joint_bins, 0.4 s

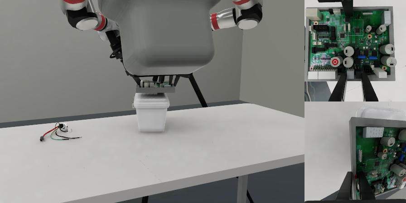R joints -44 -66 42 -99 106 -65 -31, 358 -242 189, 10 23 -97, 36 90 25, 13. L joints -87 13 -58 -41 -94 -70 -19, 403 -98 197, -20 -48 -85, -93 37 1, 28. Camera -839 360 382, 90 -38 -20, -39 -92 0

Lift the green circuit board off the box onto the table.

128 128 128 128 128 128 128 0 128 128 128 127 128 128 128 0
